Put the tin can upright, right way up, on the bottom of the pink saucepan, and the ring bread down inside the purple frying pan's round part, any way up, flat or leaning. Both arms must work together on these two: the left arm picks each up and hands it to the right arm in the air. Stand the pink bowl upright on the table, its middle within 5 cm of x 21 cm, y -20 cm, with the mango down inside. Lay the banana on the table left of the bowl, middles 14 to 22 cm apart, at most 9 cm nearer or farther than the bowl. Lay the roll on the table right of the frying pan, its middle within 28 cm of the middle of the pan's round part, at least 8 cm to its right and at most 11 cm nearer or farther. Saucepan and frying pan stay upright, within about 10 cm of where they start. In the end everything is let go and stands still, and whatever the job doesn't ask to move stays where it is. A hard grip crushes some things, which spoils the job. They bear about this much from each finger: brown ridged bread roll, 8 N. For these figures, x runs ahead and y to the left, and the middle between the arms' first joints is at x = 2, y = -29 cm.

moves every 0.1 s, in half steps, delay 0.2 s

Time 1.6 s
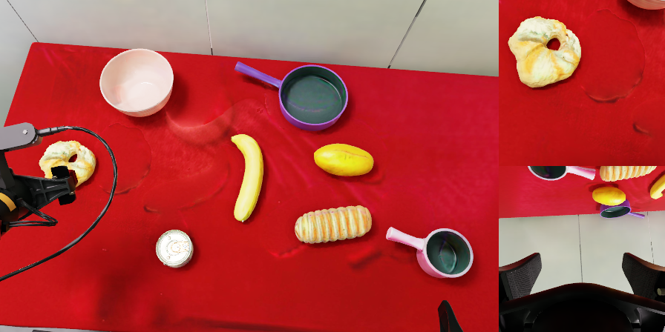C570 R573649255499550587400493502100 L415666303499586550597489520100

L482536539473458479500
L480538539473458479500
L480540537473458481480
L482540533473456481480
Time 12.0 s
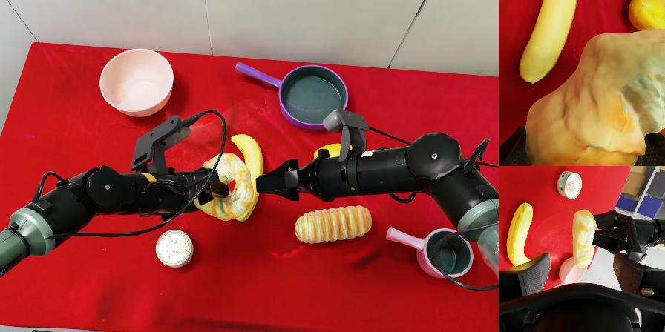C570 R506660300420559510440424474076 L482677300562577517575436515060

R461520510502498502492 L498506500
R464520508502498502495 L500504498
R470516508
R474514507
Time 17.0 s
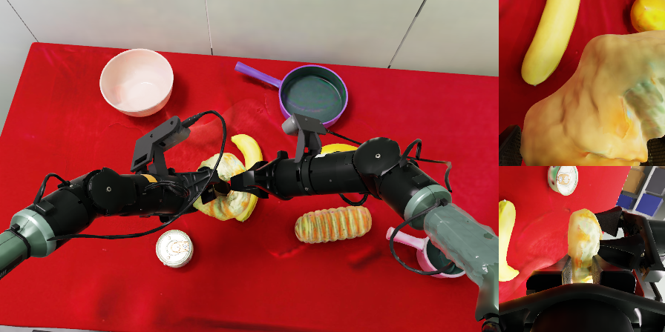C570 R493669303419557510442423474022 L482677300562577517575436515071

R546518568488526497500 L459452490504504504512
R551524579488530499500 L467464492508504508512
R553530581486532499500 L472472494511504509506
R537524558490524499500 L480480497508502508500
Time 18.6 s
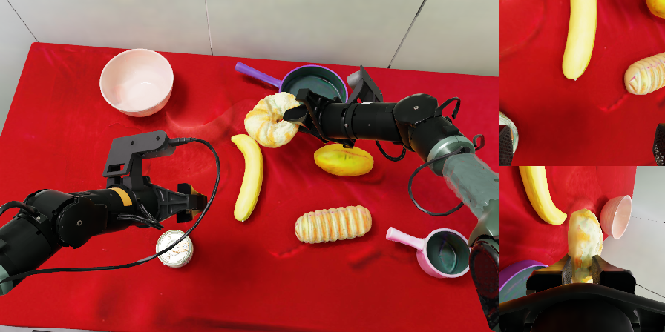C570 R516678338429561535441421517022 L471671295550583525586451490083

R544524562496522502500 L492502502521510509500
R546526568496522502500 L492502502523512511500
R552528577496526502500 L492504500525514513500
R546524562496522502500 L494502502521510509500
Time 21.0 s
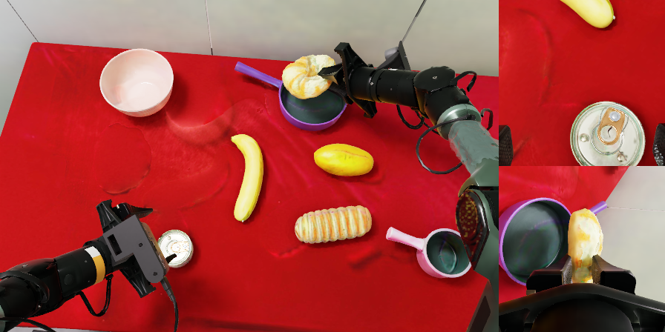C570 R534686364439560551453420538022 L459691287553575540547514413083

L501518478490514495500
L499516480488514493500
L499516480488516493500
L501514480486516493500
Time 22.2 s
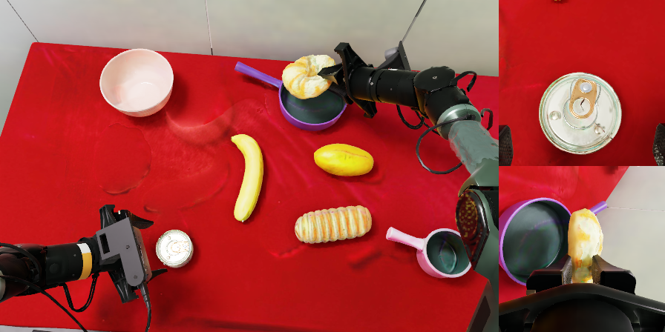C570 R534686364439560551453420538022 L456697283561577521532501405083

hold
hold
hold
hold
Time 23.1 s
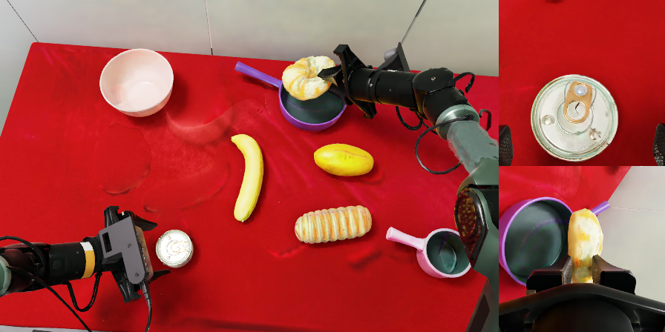C570 R534688364439560551452420537022 L458700283563575518532496405083

R506558496 L506554504506500506500
R504546496 L504540500506500504500
R502534496 L502530500
R500520496 L502516498
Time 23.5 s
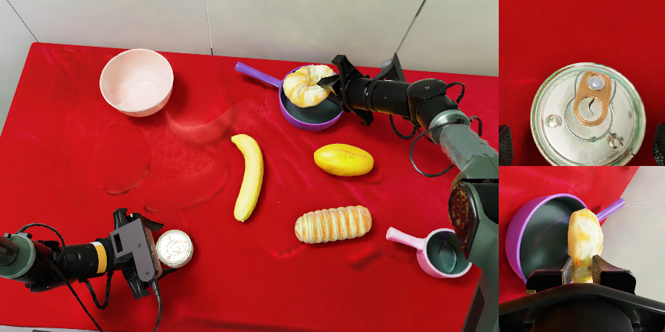C570 R535697365440561551452421538022 L459710285563575520533497406083

R500512494 L502508494
R500506494498502502524 L500504494500502502495
R500506494498502502524 L500502494500502502495
R500506494498502502514 L500502492500502502490
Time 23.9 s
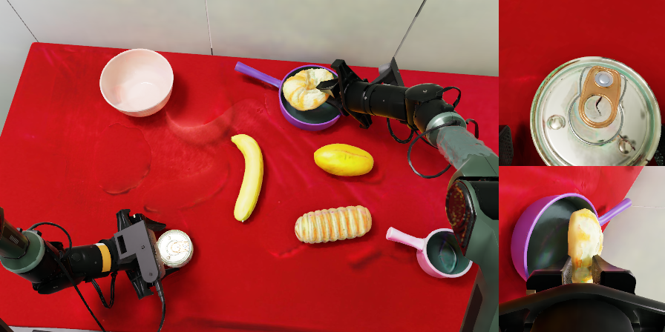C570 R535700365440561551452421538027 L459713285563575521534499406082

R500504494 L500502494500502502490
R500502496 L500502494500502502490
L498502494500500502490
L498502496500500502490
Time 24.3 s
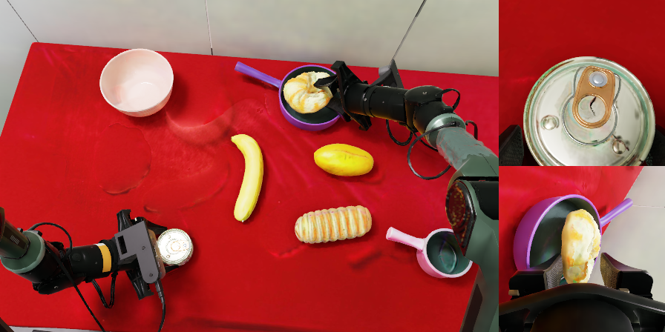C570 R535701364440561551453421539045 L459713285563575521533499406069

L498502496500500502490
L498502496498500502495
L498502498498500500495
L498502498498500500495
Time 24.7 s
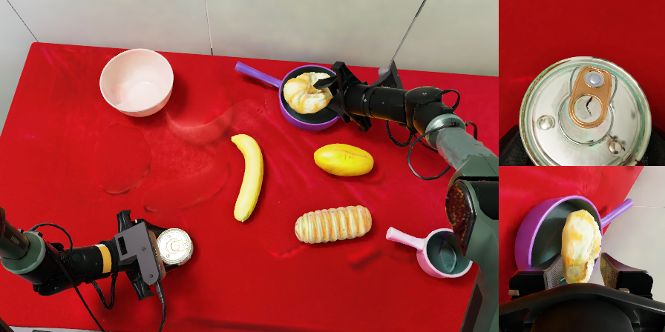C570 R535701364440561551453421540045 L459713285563575521533500406066

L498502498500500502505
R506492496
R513486489
R521478483
R525468479
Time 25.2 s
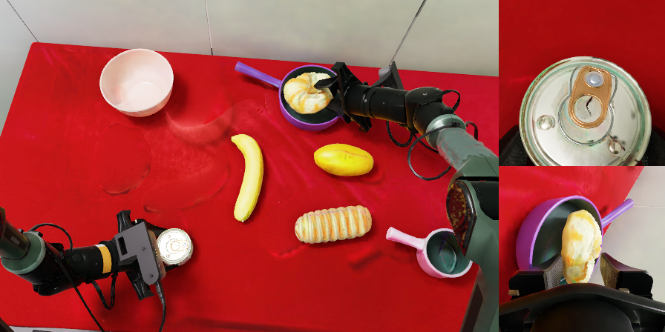C570 R536701364440562551453421540045 L459713285562575522533500406066

R525464477 L498490498498500500500
R523464473 L500478498496500498500
R519456475 L500460498
R513448477 L504446502
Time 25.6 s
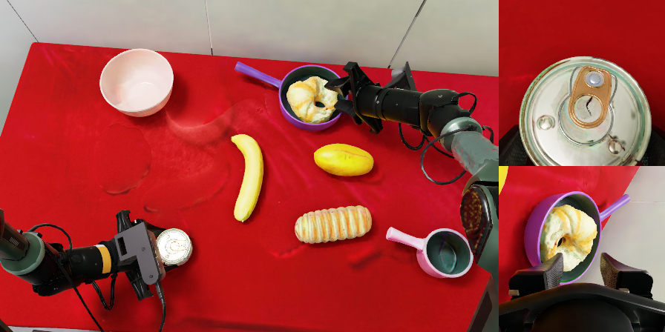C570 R541696361441561553454421540045 L459713284562576521533499406066

R505436484 L506440506
R499432488 L506444506504500496500
R496454492 L506462504
R496472496 L508476506
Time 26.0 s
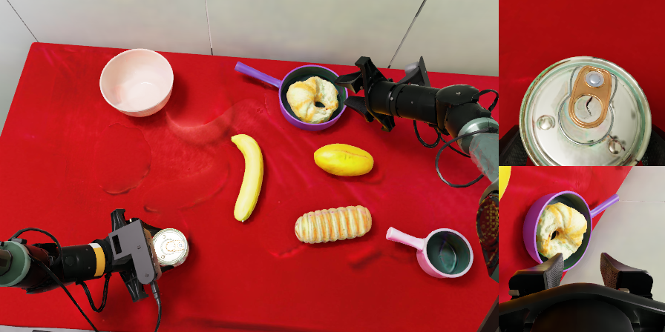C570 R543688359441561553454421540045 L458706283561577520533498406066

R498488498 L508484506
R496492500 L508486508
R496492500 L508486508
R496492500 L508486508
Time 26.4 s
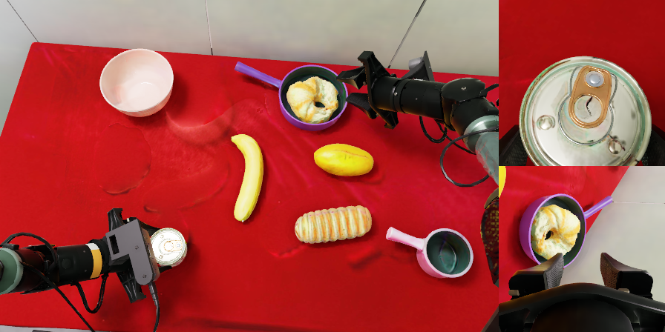C570 R543684358440561552454421540045 L458704283560577520533499406066

R498494500 L508488508
R498494500 L508490508
R498496500 L506490508
L504492508
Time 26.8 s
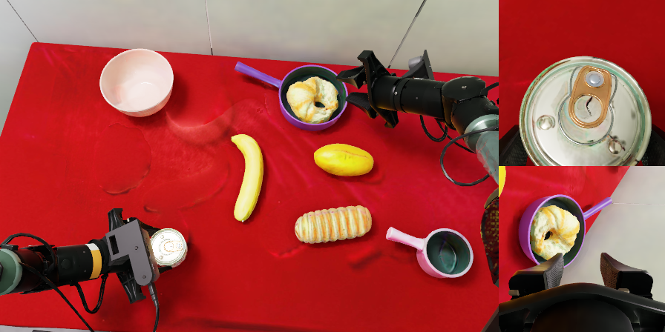C570 R543684358440561552454421540045 L458703283561577520533499406066

L504496504
hold
hold
hold
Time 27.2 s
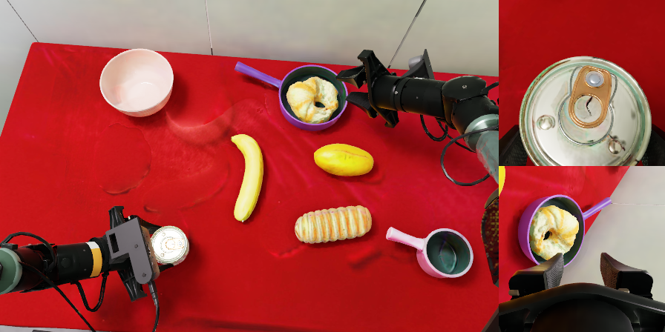C570 R543683358440561552454421540045 L459702284562576520533499405066

R497496484504492492539
R494492466507486486539
R493490440511476475524
R488492425512470471505
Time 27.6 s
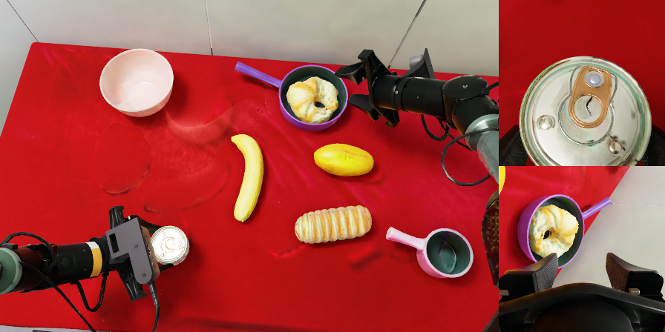C570 R543682357440561552452421538069 L459702284562576520533499405066

R483494417514466467500
R483494417514466467500
R485494419516466467500
R488496421516464467500
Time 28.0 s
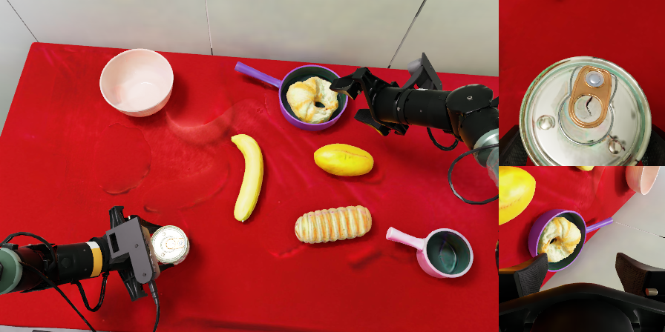C570 R541678346441566547436427523083 L459702284562576521533499406066

R490496422518464467500
R490496424518464467500
R490496426518464469500
R490496428518464471500
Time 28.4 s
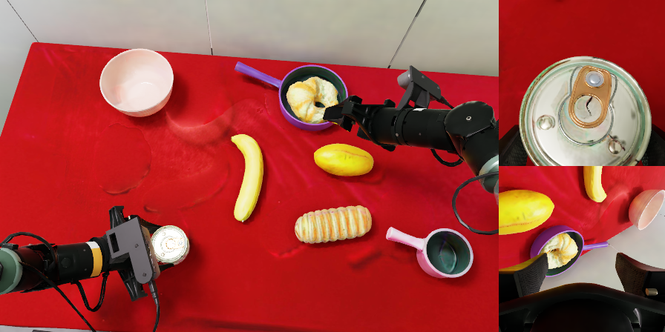C570 R539675333444571541422438501083 L459702284562576521533499406066

R492496428520464471500
R492496428520464471500
R492496430522464471500 L516490497506508502500
R490496432523464473500 L532482496512516501500
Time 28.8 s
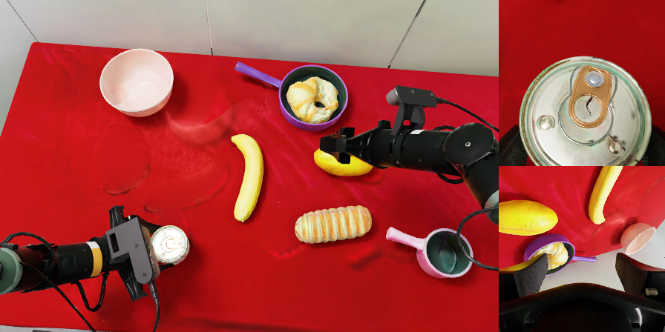C570 R537672320446575538416451478083 L459702284562576521533499406066

R490498434523464473500 L552468497522524501500
R492498436523464475500 L562460501528528500500
R496502458515476481500 L542470506522518501500
R496502462515478483500 L544470506522518501500
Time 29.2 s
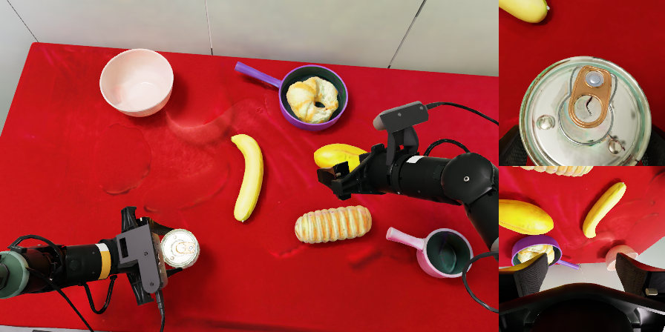C570 R535669309449578537417468455083 L465699282565574519522505403066

R496500458517476483500 L554466503524520501500
R496502462515478485500 L550468503522518499500
R496502462515478485500 L554464505522516497500
R496502460515476483500 L560460505522516497500
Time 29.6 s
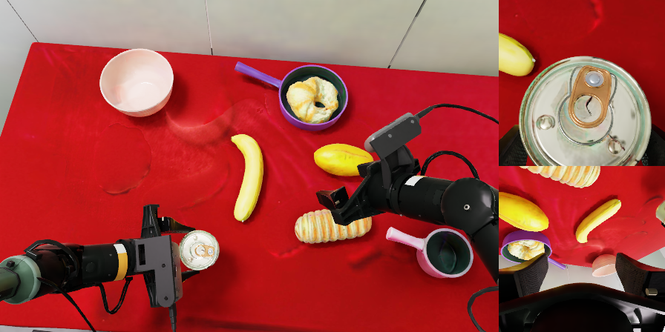C570 R534667302451579538422480440083 L474694281568571518509517402066

R496502462515478485500 L560460505522516497500
R496502462517478485500 L562456505522516495500
R496502462517476485500 L566454502522514495500
R496502464517476485500 L568454502522514493500
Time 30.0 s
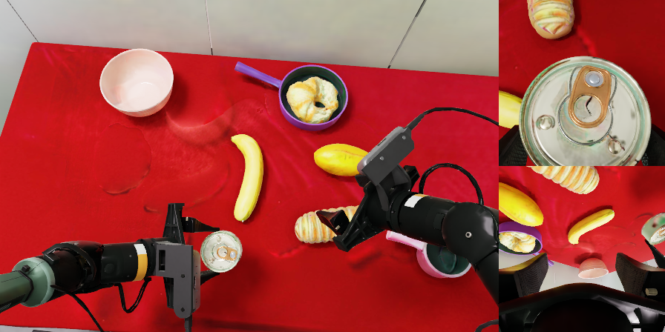C570 R533666296452579538430491429083 L485689280572567518498527404066

R496502464517476485500 L572452504520512491500
R496502464519476485500 L572452504518512491500
R496502464519476487500 L574454502516510493500
R496500462521474487500 L574458502516508493500
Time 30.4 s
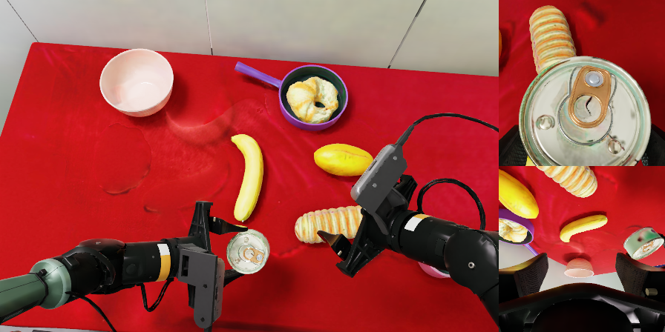C570 R532664289452578539440503420083 L497681279578561517491538408066

R494500460523472485500 L574458502516508493500
R494502466519476487500 L558466503512504493500
R496500466521476487500 L532480506506500498500
R494500460523472487500 L512494507
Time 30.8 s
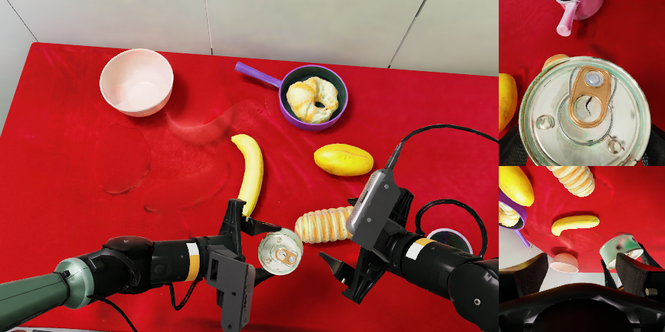C570 R531663283451577541454517413083 L509674278582555517486547413066

R492498456527468486500 L503500510
R491498454529466486500 L500500508
R488504463529468488500 L501498510
R484510471528470490500 L502498508
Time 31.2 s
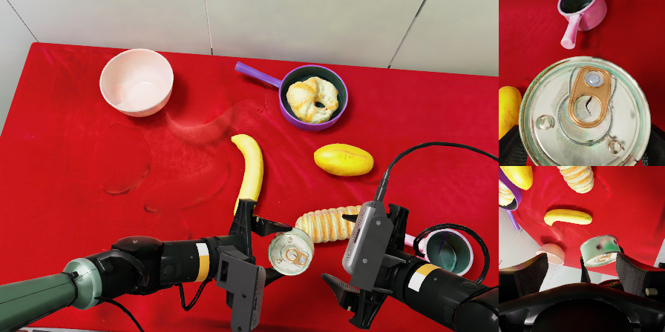C570 R530661275449574543470531410083 L512673278583554517486548414066

R477522491520478493500 L502498508
R476528505514486495500 L500500504
R479528511508492498500
R481530513
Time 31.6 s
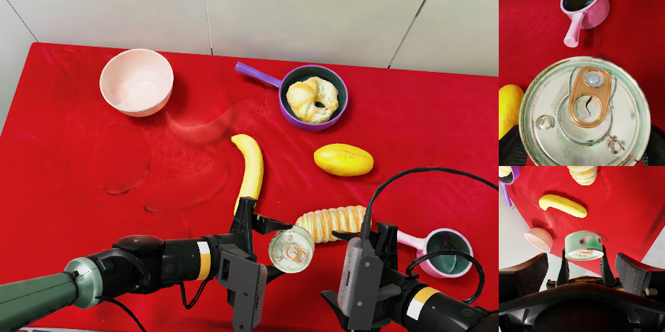C570 R527661271445571544487545412083 L512673279582554518487549414066

R483532513
R485528511
R487528511
R487526511
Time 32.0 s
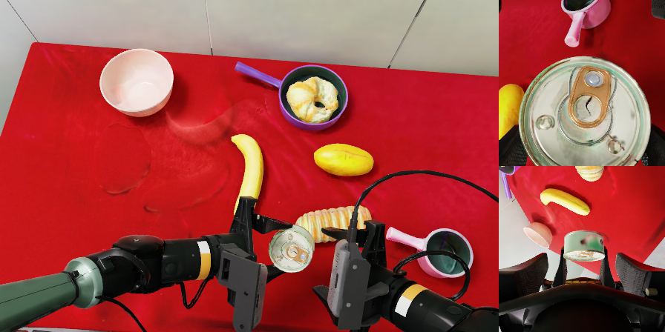C570 R524664273444569546490549413083 L512673279582554518487549414066

R489528511498502498500
R490526509
R494522504
R498518502
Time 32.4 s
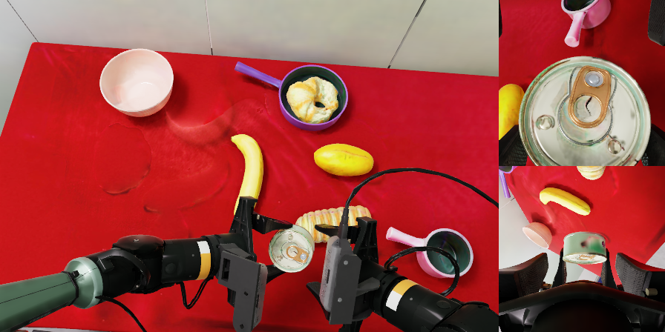C570 R522666274444569546490549414083 L512673279582554518487549414066

R500518502
R500518502
R500518502
R500514500
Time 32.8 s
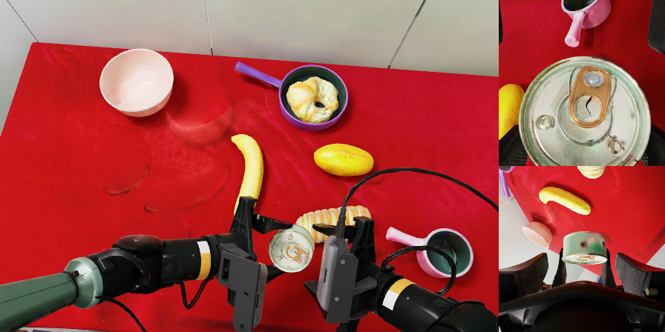C570 R522666274444569546490549414083 L512673279582554518487549414066

R500508500
hold
hold
hold
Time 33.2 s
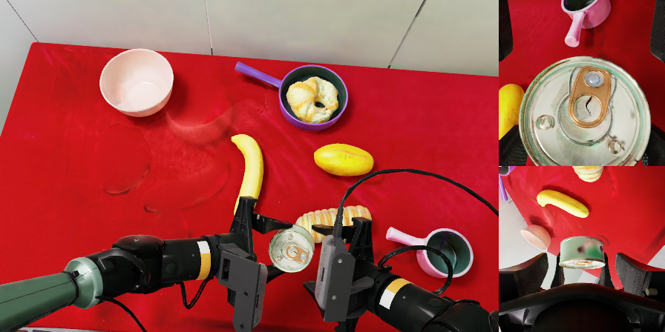C570 R522668274445570545490548413083 L512673279582554518487549414066

hold
R498504502
R494508504
R492512508
R490512509
R492508506
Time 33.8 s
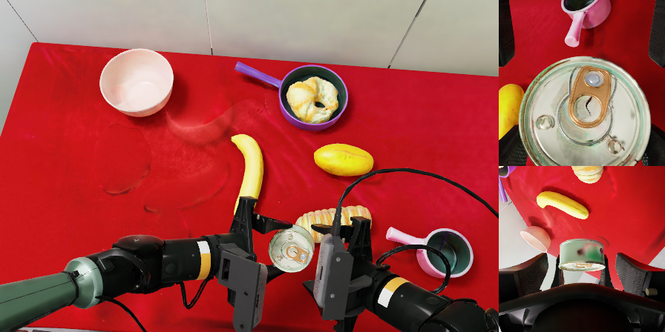C570 R522669275445570545490548413083 L512673279582554518487549414066

R492508506
R490510507
R492506504
R492506504
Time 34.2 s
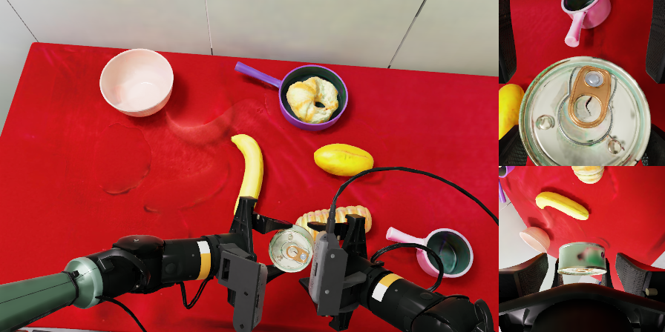C570 R520671276445570545490548413083 L512673279582554518487549414066

R492508504
R492506504
R496502502
hold
